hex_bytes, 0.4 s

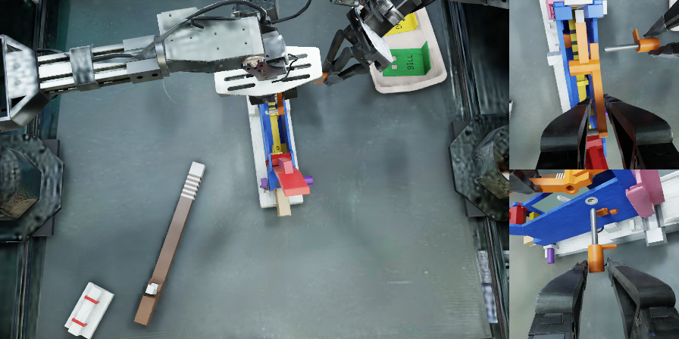R 122 746 355, -68 60 -42, -7 52 85, 15. L 34 697 297, 19 97 15, 98 -20 9, 8. Camera 874, -1 97 24, 100 1 0

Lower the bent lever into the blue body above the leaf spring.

800800800800800800FFF7FF7DF8247F47FF7FFFFF
